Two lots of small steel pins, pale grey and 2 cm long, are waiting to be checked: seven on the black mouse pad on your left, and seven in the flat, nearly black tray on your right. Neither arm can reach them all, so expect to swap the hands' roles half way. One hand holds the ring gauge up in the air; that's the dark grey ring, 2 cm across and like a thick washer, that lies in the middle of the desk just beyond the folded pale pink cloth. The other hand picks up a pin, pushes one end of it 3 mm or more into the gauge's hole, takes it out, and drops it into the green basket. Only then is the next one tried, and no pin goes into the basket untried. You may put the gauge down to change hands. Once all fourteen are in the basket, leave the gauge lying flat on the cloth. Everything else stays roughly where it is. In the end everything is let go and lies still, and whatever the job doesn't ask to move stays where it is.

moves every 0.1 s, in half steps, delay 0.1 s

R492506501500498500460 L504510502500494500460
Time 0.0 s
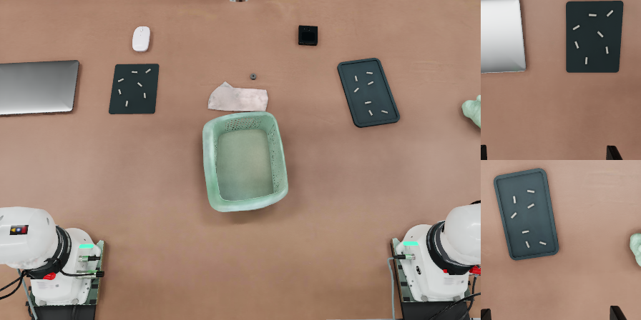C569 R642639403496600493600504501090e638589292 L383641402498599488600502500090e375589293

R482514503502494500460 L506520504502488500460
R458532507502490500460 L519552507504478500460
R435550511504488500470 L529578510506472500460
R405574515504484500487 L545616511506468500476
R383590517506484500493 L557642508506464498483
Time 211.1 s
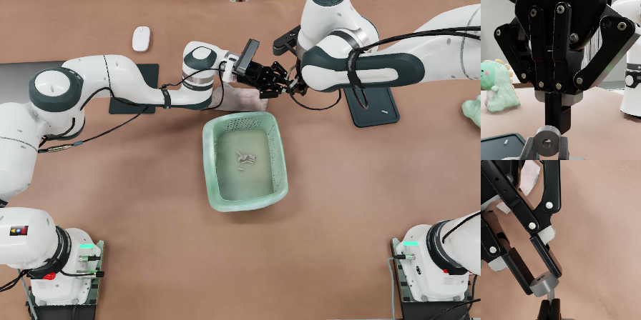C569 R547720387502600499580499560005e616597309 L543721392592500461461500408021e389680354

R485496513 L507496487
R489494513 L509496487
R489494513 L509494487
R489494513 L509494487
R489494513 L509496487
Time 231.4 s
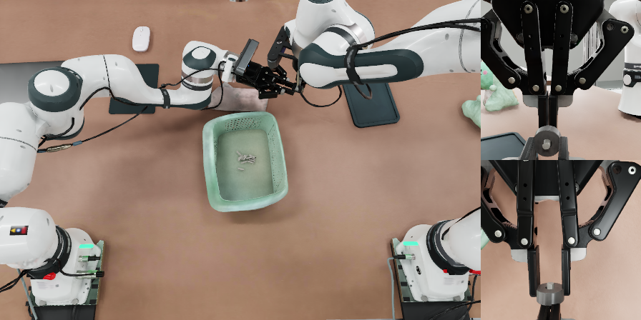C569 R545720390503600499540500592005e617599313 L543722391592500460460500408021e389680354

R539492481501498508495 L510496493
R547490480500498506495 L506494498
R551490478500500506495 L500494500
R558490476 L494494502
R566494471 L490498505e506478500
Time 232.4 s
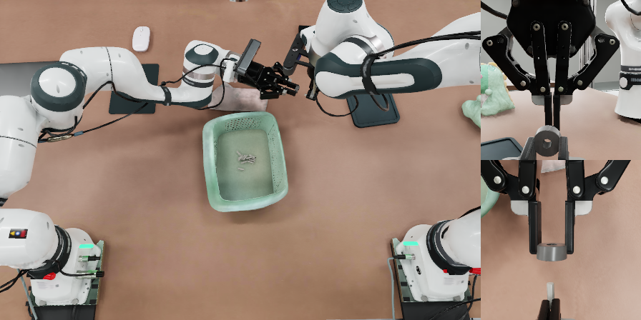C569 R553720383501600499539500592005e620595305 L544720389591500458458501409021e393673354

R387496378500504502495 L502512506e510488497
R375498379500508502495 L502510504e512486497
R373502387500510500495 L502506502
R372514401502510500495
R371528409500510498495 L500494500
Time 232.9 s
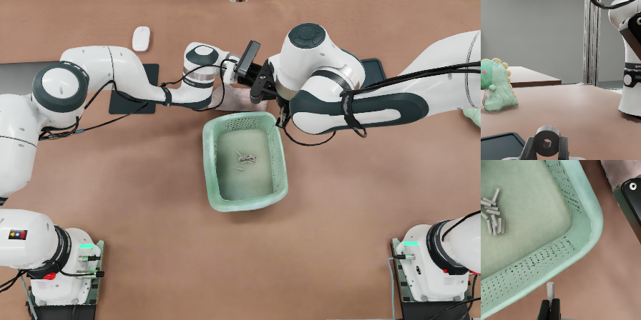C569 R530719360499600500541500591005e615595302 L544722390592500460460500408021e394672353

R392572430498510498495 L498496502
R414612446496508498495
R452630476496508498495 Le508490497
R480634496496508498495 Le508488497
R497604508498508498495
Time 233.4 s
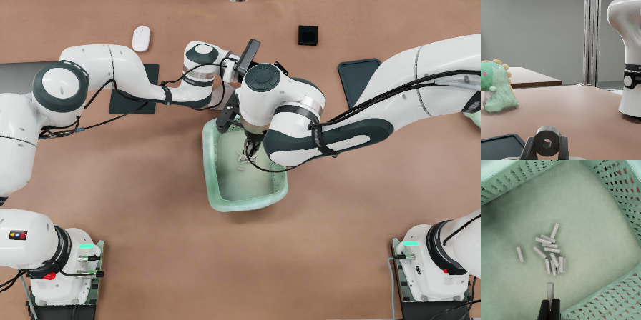C569 R511732346499600500545500589005e605601309 L544721391592500460460500408021e394670353

R505570514500508498495
R505524512502504500537 L502498498
R507488508504502500537
R508450505504502500537
R512422503504500498525
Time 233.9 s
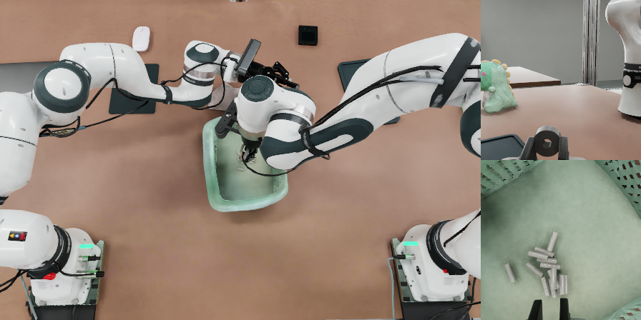C569 R509743348499600498548502588024e601607315 L544721390591500460460500409021e395669353

R538386501504500498511
R562360497 Le506490498
R614370499500494496500 Le508488497
R663394502500490496500
R705436503500488496500 L498500500507500516490
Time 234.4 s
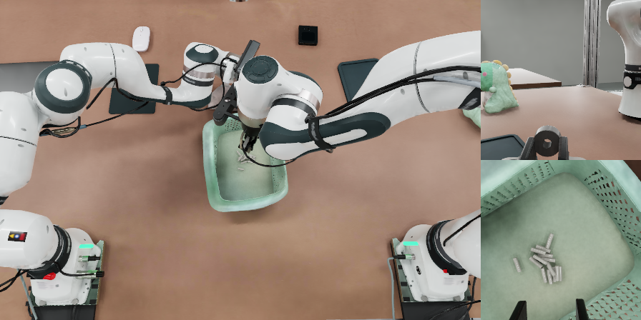C569 R511725350498600500547501588042e607600307 L544722390592500460460500408021e396668353

R725466501500488496500 L496500502512500529490
R724482497500486496500 L484506505520500549490
R710488496502486498500 L476512504525498566490
R682488496504486500500 L458520503532500582490
R656488496504488502500 L444524504537498591490
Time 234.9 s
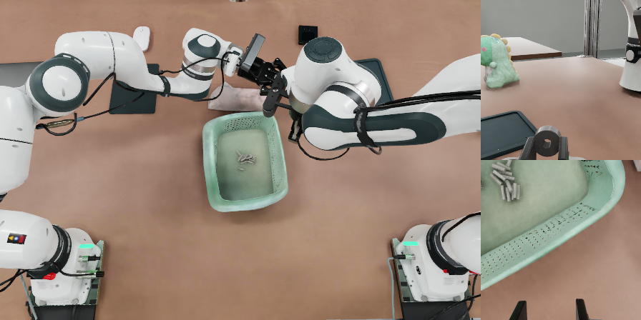C569 R543719353501600498538501592042e621590290 L543722392589521460459501409021e399657350

R618488493504490502500 L429530509542498599490
R590490491502492504500 L417534514544496601490
R560494492502494504500 L405538519542480603490
R541496491 L399542522538462603490
R531498492 L393546522530442600490
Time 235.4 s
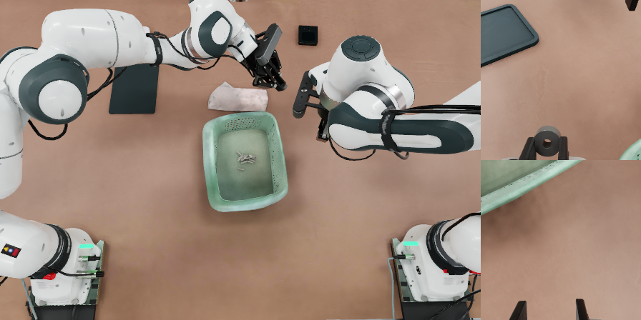C569 R559717354502600500532500595042e626588279 L531724396560576474462499408021e409632337

R527498490 L391548520523426595490
R527498492 L397548518510412585490
R527498492 L401552513502404578490
R526496494 L413550515493400561490
R520494497 L427550521491398545490
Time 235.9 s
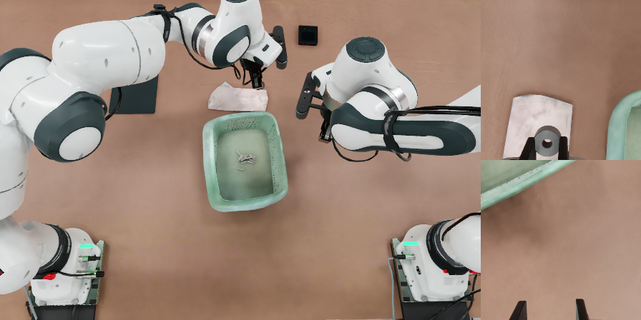C569 R560718353500600499532501595042e626588277 L513727399514599499513497401021e421622321

R512494497 L446564526494402529490
R504496498 L456580525497406518490
L469612516497420512490
R494502500 L482636507497430508490
R492504501 L494642502498456506490
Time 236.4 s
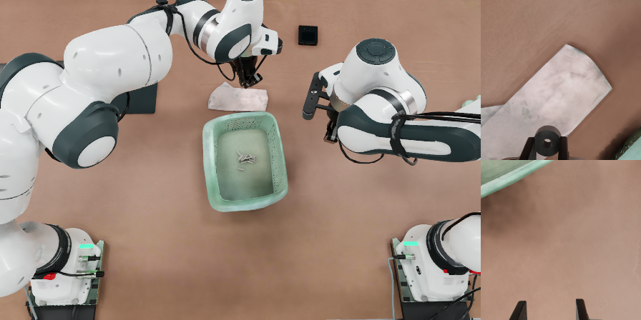C569 R563717352500600501532499595042e628588273 L503732402500600499568499426021e425625320

R492504501 L500642500500476504490
R492504501 L504620498502490504490
R492504501 L504598498502494504490
R492504501 L504574498
R492504501 L504560500e509536515
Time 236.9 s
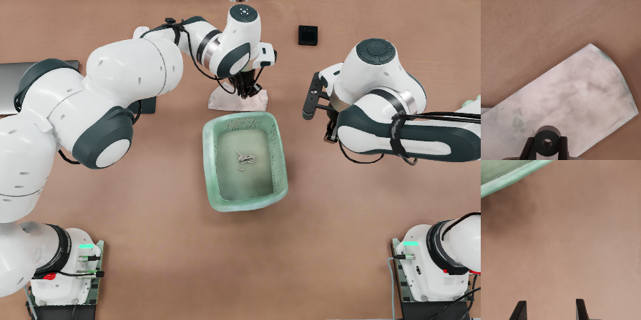C569 R563717352500600501532499595042e628588273 L502748402500600498577499437021e428632323

R492504501 L504556500e509534515
R494504500 L504556500
R494504502 L502560502
R496502502 L500562502
L500562502
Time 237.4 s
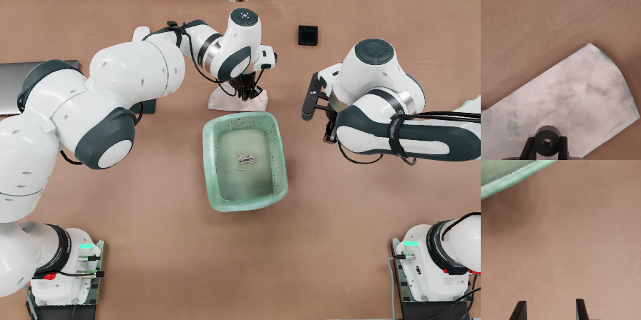C569 R563717352500600500532500595042e628588274 L503751402500600498578499438021e428633323

L500562502
L500560502
L502560504
L502556504
L502552504
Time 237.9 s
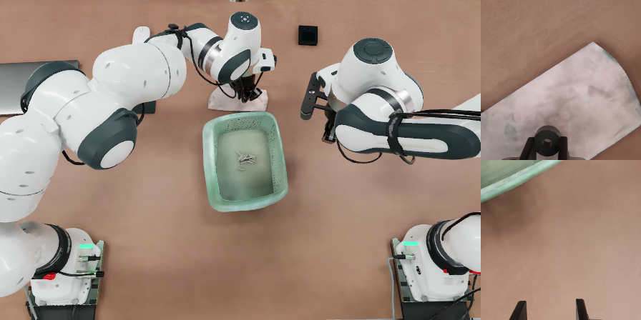C569 R562717353500600500532500595042e627588275 L502753402500600499578499438021e429634323

L502550502
L500548502
L500544502
L500532504
L498524502
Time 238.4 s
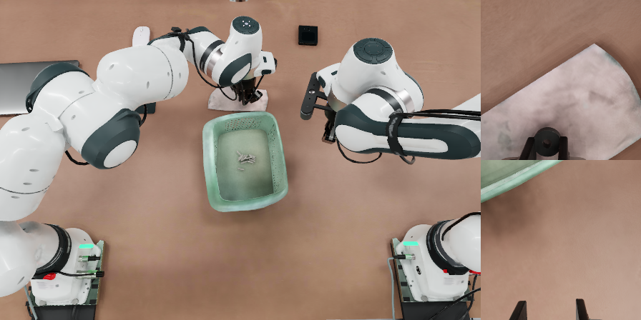C569 R562717353500600500532500595042e627588275 L503757402499600499578500438021e429637324

L496524500
L496524498
L494512498
L494502496
L494500496498502502521
L494498496498502502521
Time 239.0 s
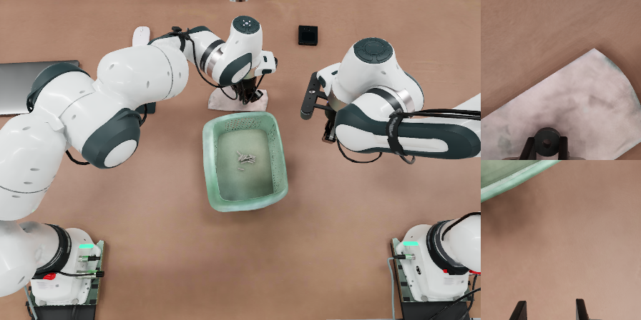C569 R562717353500600500532500595042e627588275 L503757403499600499578500438021e429637325

L494496496498502502521
L494494496498502502512
L494484496
L494474494
L491442491
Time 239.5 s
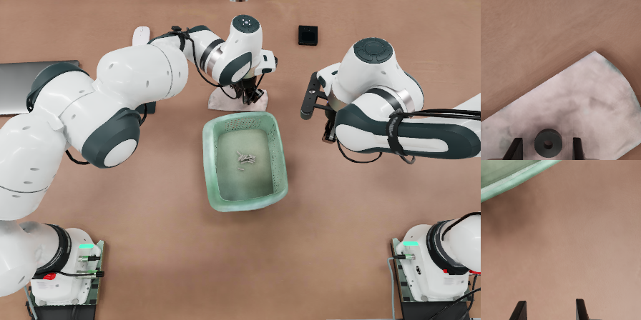C569 R562717353500600500532500595042e627588275 L504756403500600499578500438042e429637325

L487412487
L476368476
L465336464496502504500
L459334457496502506528
L450348448496500506528
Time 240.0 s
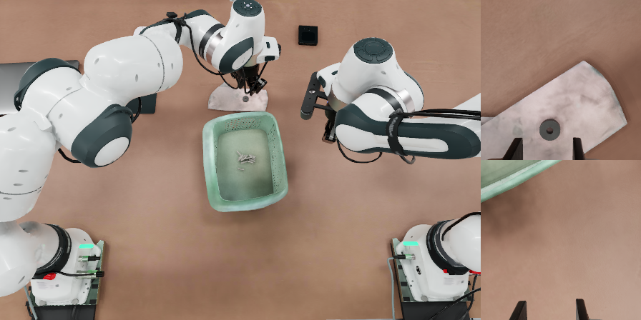C569 R562717353500600500532500595042e627588275 L505740405501600500578499437043e427631323

L450390448496500506526
L454426449496500506513
L461464455494500506500
L467486460494500506500
L473496466496500506500
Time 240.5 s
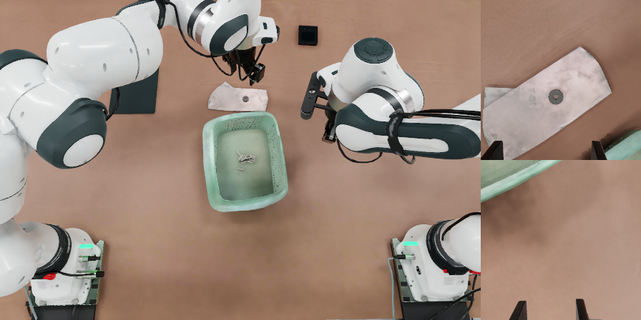C569 R562717353500600500532500595042e627588275 L502722402501600500578499438070e421619318

L476496468496500506500
L478492472496502506500
L480490471498502506500
L480488475
L483490481
